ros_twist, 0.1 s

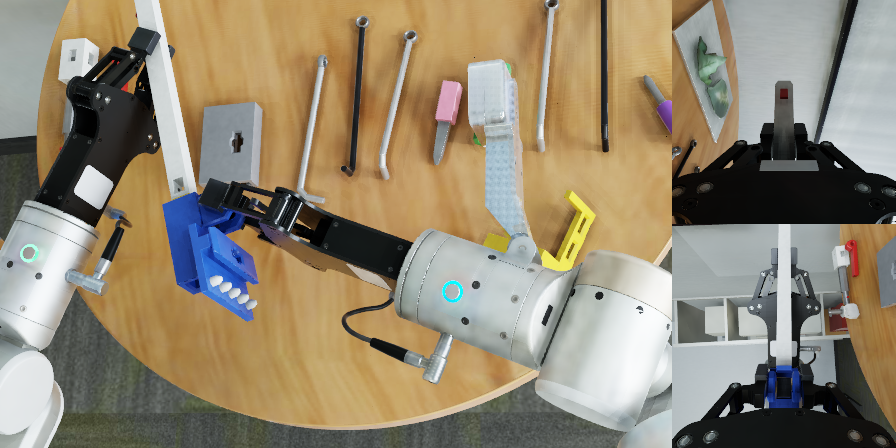R 493 56 145, 33 94 -5, -5 -3 -100, 24. L 615 146 135, 95 -32 -5, 6 4 100, 14. Camera 309 -208 715, 28 31 -91, 10 -95 -29

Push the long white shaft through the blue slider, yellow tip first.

right_twist: {linear: {x: 0.000, y: 0.000, z: 0.000}, angular: {x: 0.00, y: 0.00, z: 0.00}}
right_gripper: {position: 0.000}
left_twist: {linear: {x: -0.022, y: -0.011, z: 0.003}, angular: {x: 0.00, y: 0.00, z: 0.00}}
left_gripper: {position: 0.000}
